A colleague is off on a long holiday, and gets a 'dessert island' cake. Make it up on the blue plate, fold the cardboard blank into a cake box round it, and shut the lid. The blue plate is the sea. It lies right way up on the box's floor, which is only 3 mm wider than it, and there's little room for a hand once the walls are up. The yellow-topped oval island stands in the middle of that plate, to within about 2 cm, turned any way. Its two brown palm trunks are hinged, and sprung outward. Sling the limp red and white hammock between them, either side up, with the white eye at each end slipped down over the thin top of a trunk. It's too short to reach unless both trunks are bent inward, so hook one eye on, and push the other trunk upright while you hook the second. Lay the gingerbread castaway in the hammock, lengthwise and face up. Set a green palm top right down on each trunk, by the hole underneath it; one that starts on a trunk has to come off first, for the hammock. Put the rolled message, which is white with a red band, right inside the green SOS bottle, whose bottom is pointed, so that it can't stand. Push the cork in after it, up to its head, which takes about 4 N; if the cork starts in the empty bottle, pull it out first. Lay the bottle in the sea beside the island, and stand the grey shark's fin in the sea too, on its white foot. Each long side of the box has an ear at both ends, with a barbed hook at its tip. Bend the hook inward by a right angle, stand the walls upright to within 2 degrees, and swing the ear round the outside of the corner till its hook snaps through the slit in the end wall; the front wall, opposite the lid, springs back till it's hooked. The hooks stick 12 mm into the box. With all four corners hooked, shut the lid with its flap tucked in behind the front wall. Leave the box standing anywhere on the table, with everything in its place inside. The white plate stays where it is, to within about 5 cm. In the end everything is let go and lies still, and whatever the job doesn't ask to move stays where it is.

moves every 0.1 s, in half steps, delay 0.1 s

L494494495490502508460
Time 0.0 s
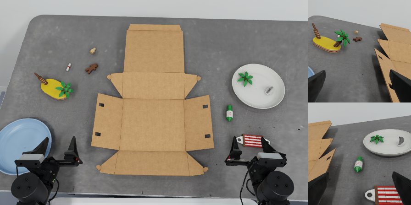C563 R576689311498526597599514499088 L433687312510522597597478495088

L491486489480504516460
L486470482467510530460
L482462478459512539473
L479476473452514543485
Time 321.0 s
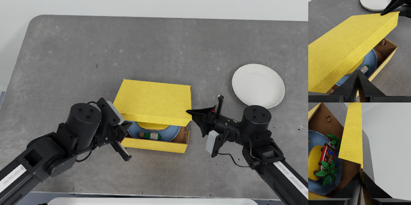C563 R527668325418526551505415552002 L488661311559564549562504421000

R497498494 L503518479489508503500
R497498494 L503518479490508502500
R497498494 L503520479490508502500
R497498494 L503520479490508502500
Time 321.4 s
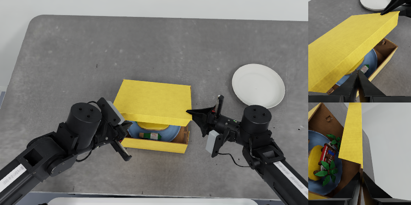C563 R527668325418526550505415552002 L488660311559564549562504421000

R496498496 L503520479490508502500
R496498496 L503520479490508502500
R496498496 L501518484492506503500
R496498496 L501516484492504503500
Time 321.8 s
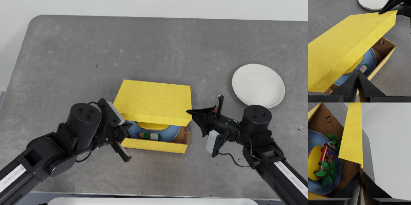C563 R527668325418526550505415552002 L489661310560565548560503420000

R496498496 L501516484492504503500
R496498496 L501516487492504503500
R497498497 L501514487493504502500
R497498497 L501514487493504502500
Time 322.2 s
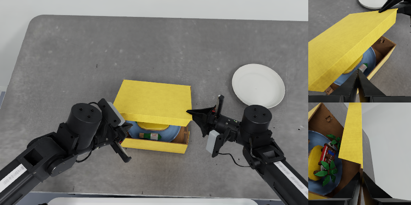C563 R527668325418526550505415552002 L488661310559565547560503420000

L501512487493504502500
L502512486493504502500
L502514486493504502500
L501514487493504502500
L501512487493504502500
L501512487493504502500
L502514486493504502500
L502514486493504502500
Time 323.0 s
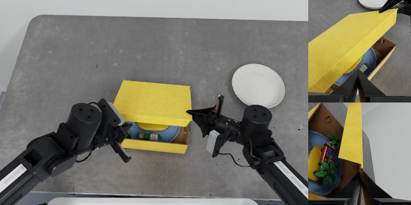C563 R527668324417526549505415553002 L488661310559565547560503420000

L501512487493504502500
L503520500493504502500
L508528510492504500500
L509530511493506502500
L509528508493506502500
L506520500493506502500
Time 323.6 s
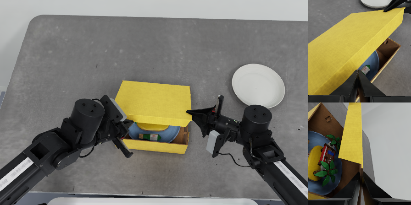C563 R527668324417526549505415553002 L489664314559566546560502420000

L504516493494506500500
L504512487494506500500
L504512487494504500500
L502512486493504502500
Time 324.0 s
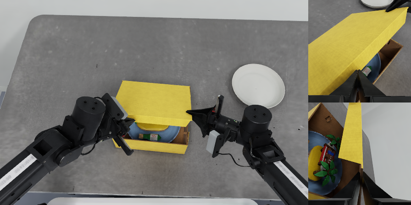C563 R527668324417526549505415553002 L489664315559566546560502420000

L502514486493504502500
L501514487493504502500
L501514487493504502500
L502514486493504502500
L502514486493504502500
L501514487493504502500
L501514487493504502500
L501514487493504502500
L502514486493504502500
L502514486493504502500
L501514487493504502500
L501514487493504502500
L502514486493504502500
L502514486493504502500
L501514487493504502500
L501514487493504502500
L502514486493504502500
L502514486493504502500
L501514487493504502500
L501514487493504502500
L504520490493504502500
L505526494493504502500
L506528500493504502500
L504524501493504502500
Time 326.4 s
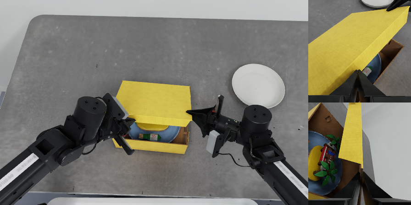C563 R527668324417526549505415553002 L490666316560566546560502420000

L503522506494504500500
L500522508
L497520506
L497516500
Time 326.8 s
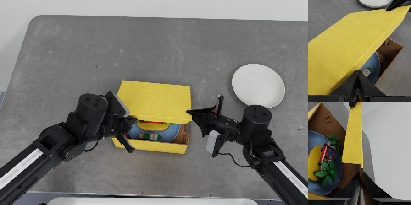C563 R527668324417526549505415553002 L491667317562566544558500418000

L496514499
L496514499
L496514499
L496514499
L496514499
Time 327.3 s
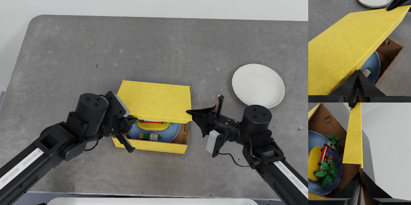C563 R527668324417526550505415553002 L491668317562566543558500418000

L497510497
L500506497
L500506497
L500504497
L500504497
L500504497
L500504497
L500504497
L500504497
L500504497
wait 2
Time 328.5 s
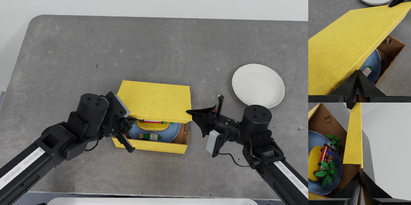C563 R527668324417526549505415553002 L491669317561567543558500419000

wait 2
L502498504
L501496511
L502494513
L503488514
L503488508
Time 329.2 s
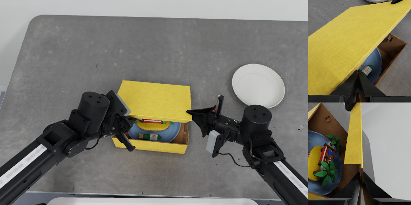C563 R527668324417526550505415553002 L491670318560568542558499419000

L502488504
L501486487
L499486472
L497490465
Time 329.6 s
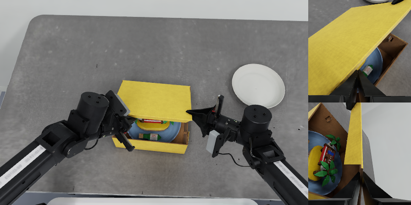C563 R527668325417526550505415553002 L489669317559567544559501419000

L500496462
L500498476
L501498490
L503500494
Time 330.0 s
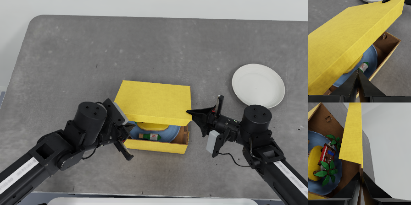C563 R527668325417526550505415553002 L490668312560567544559501419000

L503500494
L501498496
L503498497
L504498496
L504496496
L504496496
L504496496
L503496497
L503496497
L504496496
L504498496
L504498496
L504496496
L503496497
L503498497
L504496496
L504496496
L504496496
L504496496
L503496497
L503496497
L504496496
L495512479
L487528464499500499500
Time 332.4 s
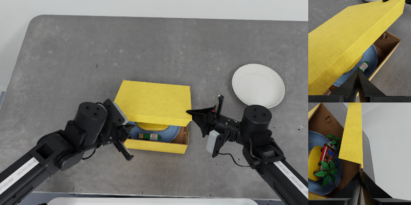C563 R527668324417526550505415553002 L489669312559567544559501419000

R501512493511500499498 L487544464
R499524486520500499498 L494550471
R499530486527502497498 L501548484
R501532490530504497498 L505542494
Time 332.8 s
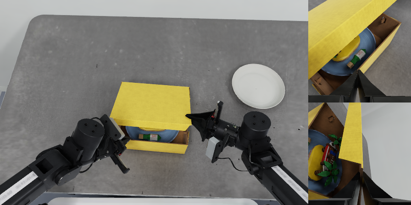C563 R526672321416521551504410543002 L486681305558569544560501420000

R501534493530504497498 L509530505503500494500
R501534496530506497498 L509522511
R504532498527506497498 L508506510
R504530501525506499498 L507498501
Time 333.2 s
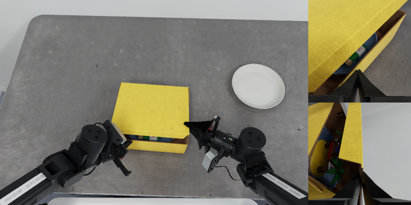C563 R526679319416512553502403525002 L486686307558568545560501420000

R504524501523506499498 L506494497
R506520503518508498498 L506496497
R506510505511508499498 L506496497
R506502508504506501498 L506496497
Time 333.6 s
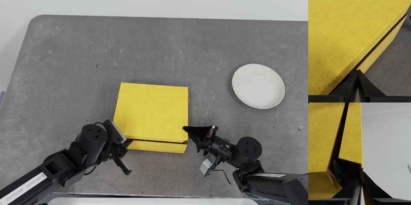C563 R526683318416507554501401514002 L487686307558568545561501420000

R506500508500506500498 L505496494
R505498507500506500498 L505496494
R505498507500506500498 L504496496
R506498508500506500498 L504496498
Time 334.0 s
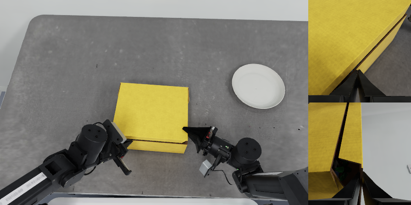C563 R526683318416507554501401514002 L487686307559567545560501420000

R506498508500506500498 L504496498
R506498508500506500498 L503498497
R506500508500506500498
R505500507500506500498 L501498499
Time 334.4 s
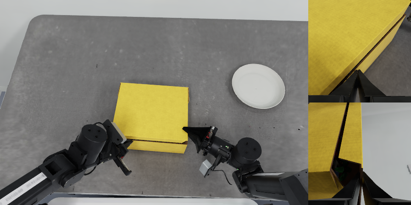C563 R526683318416507554500401514002 L487686307559567545560500420000

R505500507501506501498 L503498500
R506500508501506501498 L503498500
R506498508500506500498 L503498500
R506498508499506501498 L501496499
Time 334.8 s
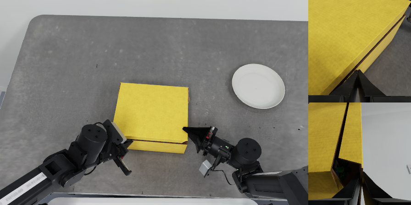C563 R526683318416507554501401514002 L487686307559567544560500420000

R506498508499506501498 L501496499
R505498507
R505500507
R505498507500506500498
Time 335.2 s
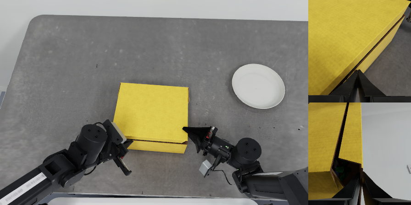C563 R525683318416507554501401514002 L487686307559567544560500420000

R506498508500506500498
R506500508500506500498
R506500508500506500498
R505498507
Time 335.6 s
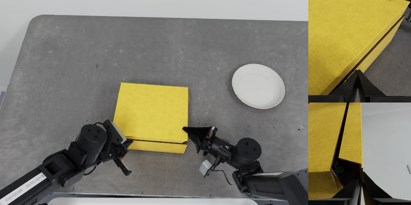C563 R525683318416507554501401514002 L487686306560567544560500420000

R505500507
R506500508500506500498
R506498508501506501498
R505500507 L502500504
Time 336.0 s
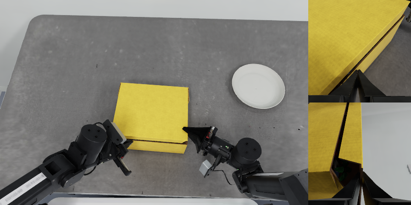C563 R525683318416507554501401514002 L487686306560567544560500420000

R505498507 L502500510
R506498508500506500498 L502500513
R506498508500506500498 L502498513
R505498507 L503498511
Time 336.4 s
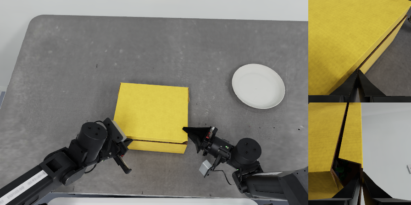C563 R525683318416507554501401514002 L487686308559568544560500420000

R505498507 L502498510
R506498508500506500498 L502496507
R506498508500506500498 L500496508
R505502507501506501498 L502498507
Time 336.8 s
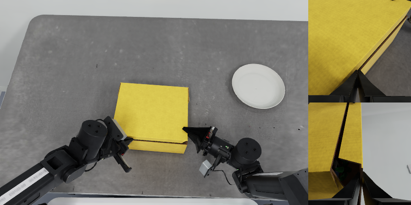C563 R525683318416507554500401514002 L487686308560568542559499419000

R505504507504506501498 L500500506
R506504508507506501498 L500500506
R506506508506506500498 L500500506
R505506507506506500498 L500502506
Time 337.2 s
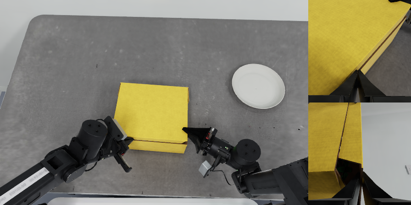C563 R525684318416506554501401511002 L488686308560568542558499419000

R506506505506506500498 L499504504
R507502507503506500498 L499502504
R506498508503506500498 L499502504
R505498507501506501498 L498492490
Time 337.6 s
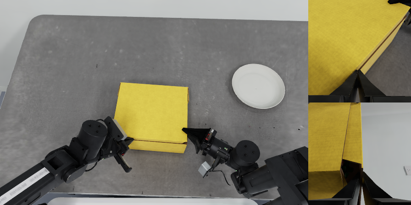C563 R525685318416504554500400509002 L488687308561567542558499419000

R505498507501506501498 L496486475
R506498508501506501498 L499466486
R506498508501506501498 L500452503
R506496508500506500498 L518464533
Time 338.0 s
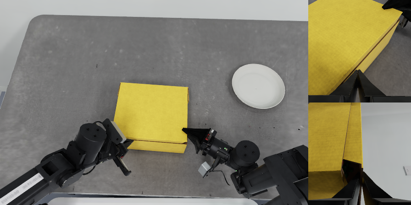C563 R525685318416504554501400508002 L488679307561566544559500419000

R506496508500506500498 L533492549499496501500
R505498507500506500498 L532510545
R505498507501506501498 L526500540
R506498508501506501498 L515496525
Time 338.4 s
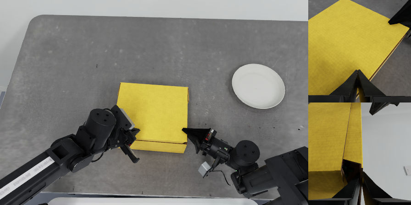C563 R525685318416505554500400509002 L493679315559568544560500420000

R506498508501506501498 L508498510
R506498508500506500498
R506496508500506500498
R505498507500506500498
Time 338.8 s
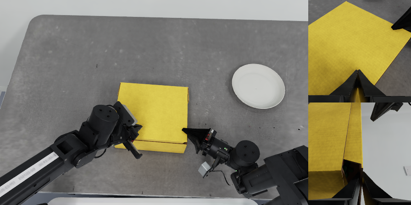C563 R525685318416505554500400509002 L494679316559567544560500420000

R505498507501506501498
R506498508501506501498
R506498508501506501498
R506498508500506500498
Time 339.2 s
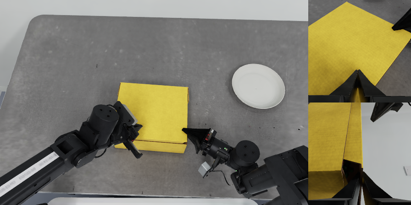C563 R525685318416504554500400508002 L494678316559567545560500420000

R505498507500506500498
R506498505500506500498
R506498508501506501498
R506498508501506501498
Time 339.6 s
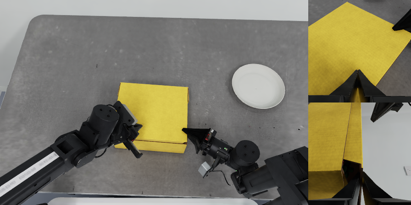C563 R525685318416505554500400509002 L494678316559567545560500420000

R506496508501506501498
R505496507500506500498
R505498507500506500498
R506498508501506501498
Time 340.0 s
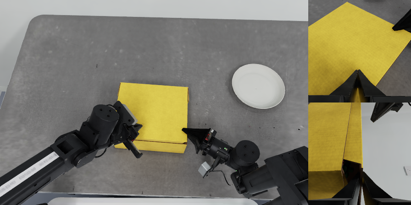C563 R525685318416505554500400509002 L494678316559567545560500420000

R506498508501506501498
R506498508501506501498
R505498507500506500498
R505496507500506500498
